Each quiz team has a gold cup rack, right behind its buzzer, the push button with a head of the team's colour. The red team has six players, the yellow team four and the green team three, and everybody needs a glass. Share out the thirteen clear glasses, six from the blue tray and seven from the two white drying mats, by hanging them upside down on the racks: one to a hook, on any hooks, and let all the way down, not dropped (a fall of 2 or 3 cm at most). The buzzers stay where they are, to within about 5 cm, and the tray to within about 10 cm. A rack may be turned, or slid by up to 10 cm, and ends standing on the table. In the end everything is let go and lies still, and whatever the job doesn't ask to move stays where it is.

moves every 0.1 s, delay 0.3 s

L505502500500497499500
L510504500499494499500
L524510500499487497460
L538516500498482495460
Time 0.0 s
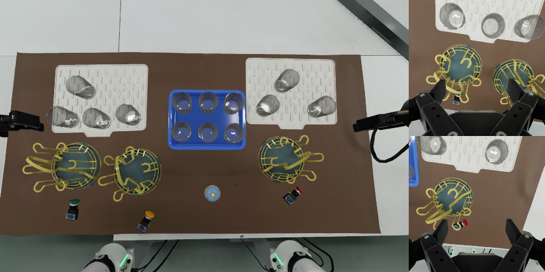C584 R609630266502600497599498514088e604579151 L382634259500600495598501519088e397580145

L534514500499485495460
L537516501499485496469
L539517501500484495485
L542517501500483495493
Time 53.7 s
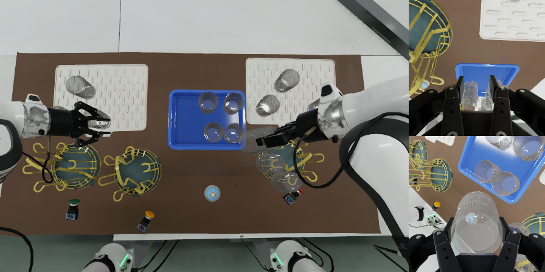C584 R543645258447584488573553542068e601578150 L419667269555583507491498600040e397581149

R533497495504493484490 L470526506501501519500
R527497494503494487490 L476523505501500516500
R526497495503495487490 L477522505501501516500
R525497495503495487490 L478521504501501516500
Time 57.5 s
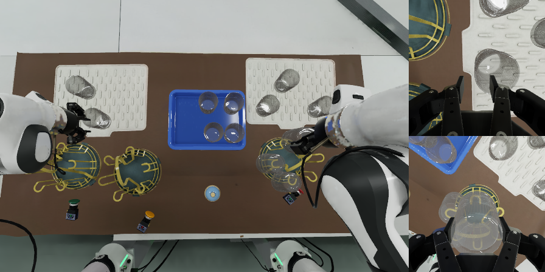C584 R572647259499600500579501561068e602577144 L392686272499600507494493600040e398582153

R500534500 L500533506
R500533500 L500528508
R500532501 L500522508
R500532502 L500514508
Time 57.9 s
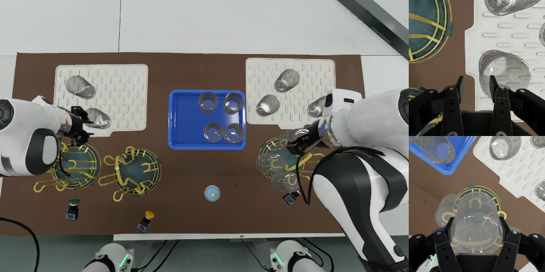C584 R572654259499600500579501561068e602577144 L392692270499600507495493600040e398582154

R500533503 L500508508
R500536503 L499505507
R499538503 L499504507
R499539503 L499504507
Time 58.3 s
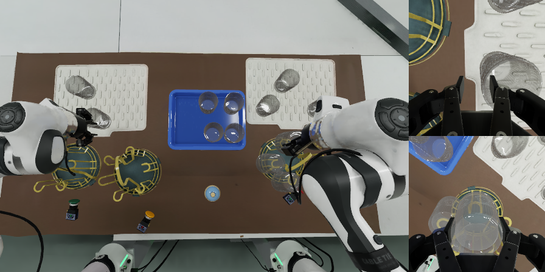C584 R572663259499600500579501561068e602577144 L392697270499600507495493600040e398583156

R498540502 L500504507
R498536502 L500504506500500500460
R497533502 L500504506500500500460
R497526503 L500503505500500500461
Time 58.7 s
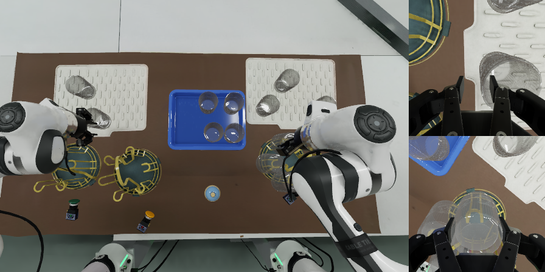C584 R572673259499600500579501561068e601578146 L392697270499600507495493600040e398583156

R497520503 L500501505500500499477
R498512503499501500514 L500499503499500499492
R498507503499501500512 L500499502499500499493
R499507502499501500512 L501499501499500499493
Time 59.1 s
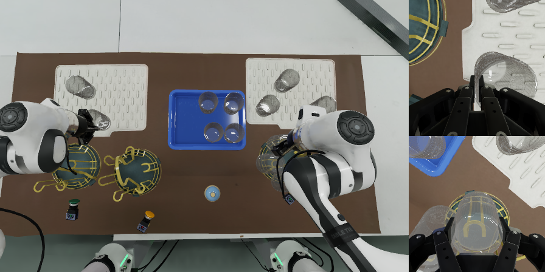C584 R572682259499600500579500561068e600578148 L392698271499600507495492600008e398584157

R499507502499501500509
R499507502 L501499498
R499508502 L501499498
R499507502 L501499498
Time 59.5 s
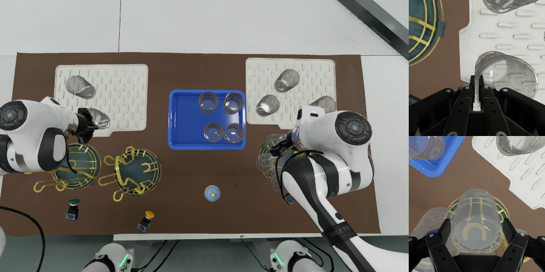C584 R572683259499600501579500562080e600578149 L391698272499600508494492600007e398584158

R499506502 L501499498
R499503501 L501499499
hold
R498498501
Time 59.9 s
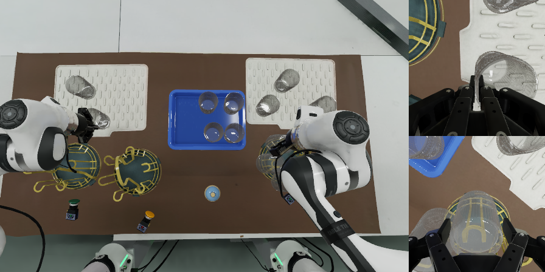C584 R572684259500600500579500562080e600578150 L391698272499600507494493600007e398584159

R498497501 L501498499
R498497501 L501496499
R499495501 L501491499
R499493501 L501485500
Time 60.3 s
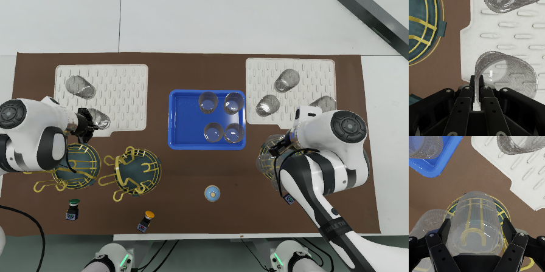C584 R572685259500600500579500561080e600578151 L391698272500600507494493600007e398584159

R499486500 L505475500501500498493
R499480499 L509466499501500495493
R499471497 L519456497502501489493
R500462494 L526449495502501484493
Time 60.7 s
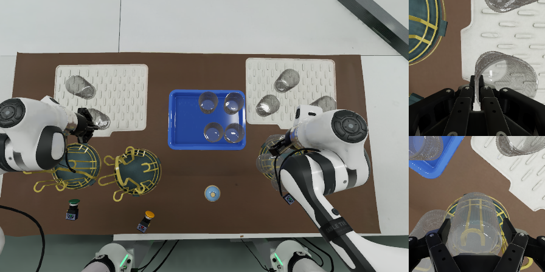C584 R572685260500600500579500561080e600578150 L392698272500600506494494600007e398584158

R500456492 L535444493502500481493
R501452491 L539443492502500479493
R497452491498501503500 L544446492502500479493
R493454492498501506500 L545451492502500479493
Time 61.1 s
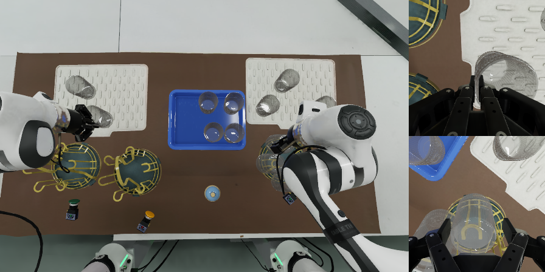C584 R571678262499600501579500561080e600578150 L398687273513599506494495600007e398583155

R483461492497501512507 L544459493502499480493
R475466493497501517507 L541466493502499480493
R478476493497500515507 L530475494501499485493
R474480494497499517500 L530478493501499485493
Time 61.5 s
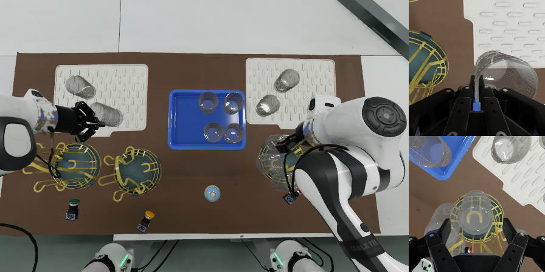C584 R570666262498600501579501561080e601578147 L411674272534594507493495600007e398581150

R467482493496499520500 L533478493501499484493
R472485493496498517500 L528482493501499487493
R470487494497498518500 L530481492500499486493
R464488496497498520500 L534480491500498484493
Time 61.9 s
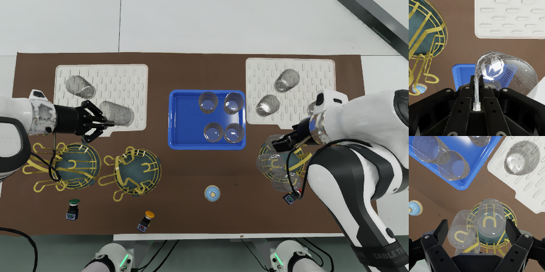C584 R563659262483599500580514558087e601578146 L423666271552585509492494600007e398581148

R469491497497498518500 L528483491500498487493
R467493498498499519500 L530483490500498486493
R462494500498499520500 L534483489500498484493
R468497500498499517500 L527487489500498487493
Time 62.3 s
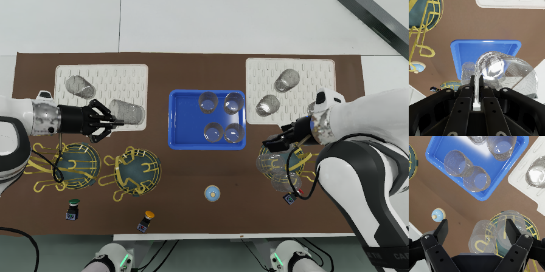C584 R551654261463593498576532557087e601578146 L435659271568573509492495600007e398581148

R465497501499499518500 L529488488500498486493
R461497501499499520500 L533485487499498484493
R467497500500499517500 L527488487499499487493
R465498500500499518500 L529488487499499486493
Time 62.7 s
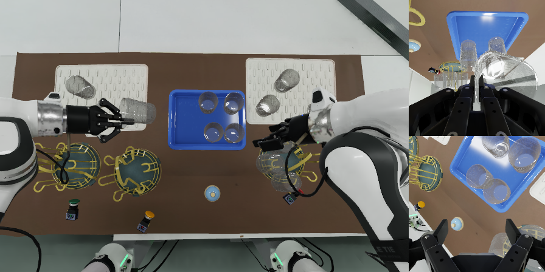C584 R541652260447585495569547555087e601578148 L445654271579561510491495599007e399581148

R461497500499500520500 L533486488499498484493
R467498499500500517500 L527490489499498487493
R465498499500500518500 L530491488499498486493
R461497499500500520500 L533489488498499484493
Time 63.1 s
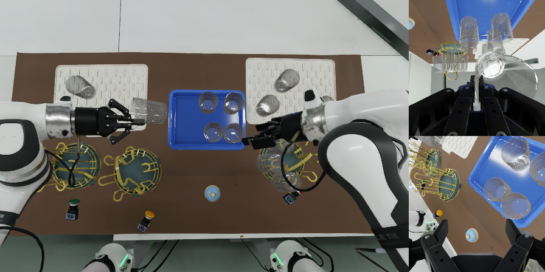C584 R530650261432573494560560554087e600578150 L455648270588547511490495599007e399581148

R467497499500500517500 L526491489498499487493
R465498499500500518500 L529492490498499486493
R460496500500501520500 L531491492498499483493
R467497499500501517500 L524495492498499487493
